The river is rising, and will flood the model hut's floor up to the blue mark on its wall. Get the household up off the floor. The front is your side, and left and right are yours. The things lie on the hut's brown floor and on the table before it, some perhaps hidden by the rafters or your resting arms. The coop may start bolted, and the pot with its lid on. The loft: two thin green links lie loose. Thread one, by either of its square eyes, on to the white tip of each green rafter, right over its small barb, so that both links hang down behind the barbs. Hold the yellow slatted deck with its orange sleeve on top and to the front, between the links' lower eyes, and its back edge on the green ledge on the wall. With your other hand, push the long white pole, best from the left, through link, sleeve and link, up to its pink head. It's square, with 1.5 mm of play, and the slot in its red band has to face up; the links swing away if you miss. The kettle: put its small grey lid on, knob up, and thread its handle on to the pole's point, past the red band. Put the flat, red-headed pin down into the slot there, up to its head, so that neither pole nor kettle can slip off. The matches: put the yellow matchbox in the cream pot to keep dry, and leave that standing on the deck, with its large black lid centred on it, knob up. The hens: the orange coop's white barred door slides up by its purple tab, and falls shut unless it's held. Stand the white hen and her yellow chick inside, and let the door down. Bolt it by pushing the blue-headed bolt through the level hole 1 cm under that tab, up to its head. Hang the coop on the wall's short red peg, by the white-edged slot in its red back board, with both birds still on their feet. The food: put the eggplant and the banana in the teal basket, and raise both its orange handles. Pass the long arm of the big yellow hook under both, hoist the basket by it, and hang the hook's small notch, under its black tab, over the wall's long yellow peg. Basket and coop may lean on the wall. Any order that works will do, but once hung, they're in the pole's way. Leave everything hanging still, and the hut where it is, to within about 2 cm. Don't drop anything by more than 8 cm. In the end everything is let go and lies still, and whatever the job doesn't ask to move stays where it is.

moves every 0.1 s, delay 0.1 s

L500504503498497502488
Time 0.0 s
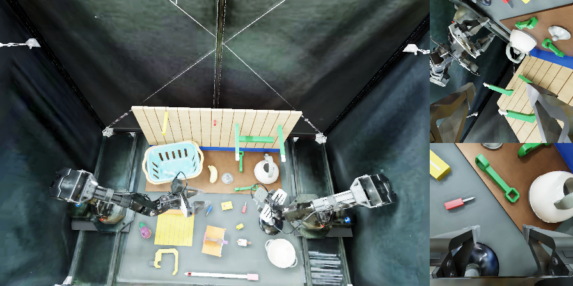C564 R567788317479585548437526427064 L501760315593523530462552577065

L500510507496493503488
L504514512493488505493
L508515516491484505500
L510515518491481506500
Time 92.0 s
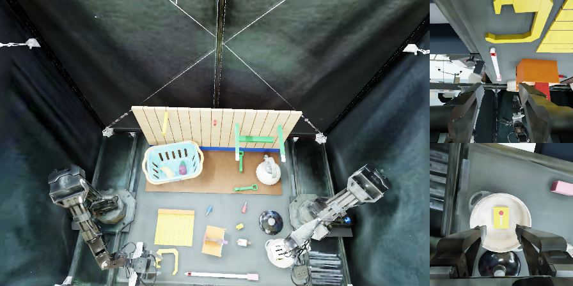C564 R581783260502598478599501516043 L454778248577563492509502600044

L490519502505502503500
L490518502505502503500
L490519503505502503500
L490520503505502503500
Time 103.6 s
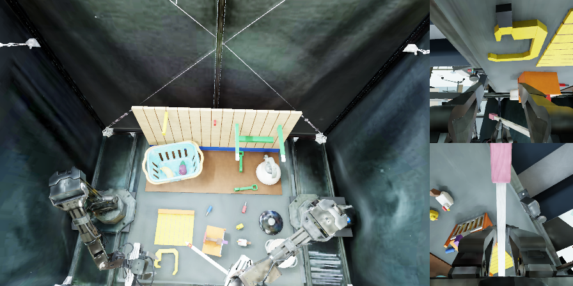C564 R521767241486599501556507582012 L449784248574566492512500599044

hold
R499501500500501500490
R499499501499504500490
R498498501498509500490
R497496501498514500490
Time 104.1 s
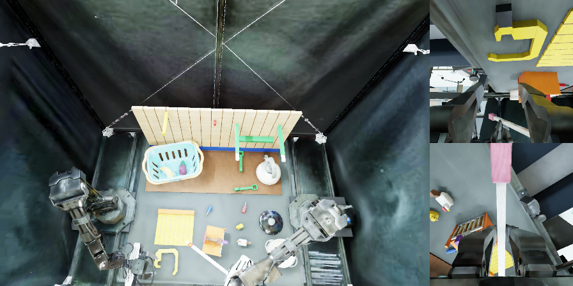C564 R520766241486599501559508580012 L449784248574566492512500599044

R496495501497518500490
R496495501497521499490
R496496502497524499490
R495497502496527498490
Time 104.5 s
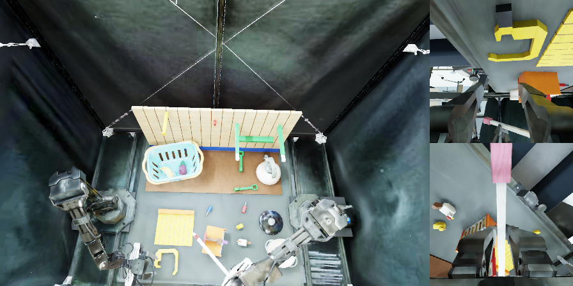C564 R520763240485599500576512564012 L449784248574566492512500599044

R493497504496529498490
R493497505496531498490
R493498505496532498490
R493497504496532498490
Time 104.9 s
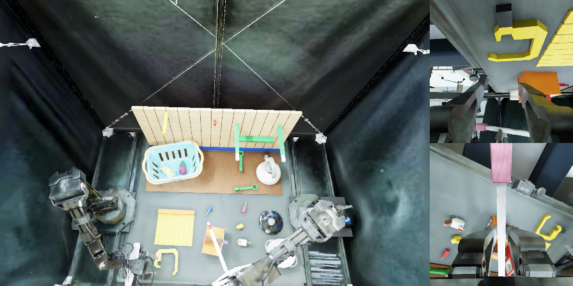C564 R519759241485599499594514531012 L449784248574566492512500599044

R493496503496531498490
R493496504496530498490
R494497504496529498490
R494498504497527499490
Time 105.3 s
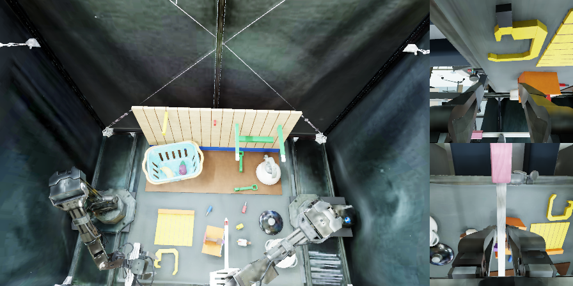C564 R518756241486599499599514497012 L449784248574566492512500599044

R494498503497525499490
R495499503497521499490
R495500504498518498490
R495502504499514498490
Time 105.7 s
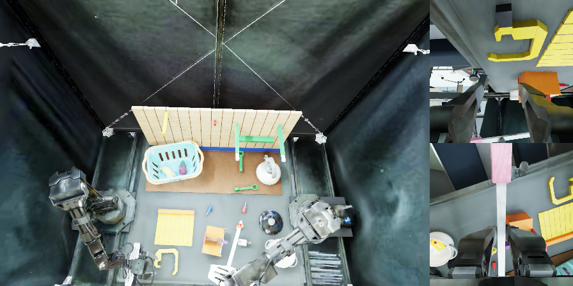C564 R518753241486599499593513466012 L449784248574566492512500599044

R495503503499509499490
R496505503500504499490
R496506503
R496506503
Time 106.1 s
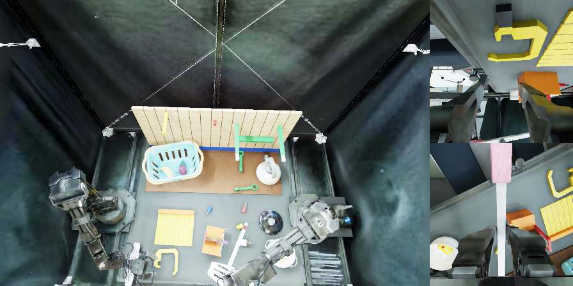C564 R518752242486599499588512455012 L449784248574566492512500599044

R496506503
R496506503
R497504503
R498502501
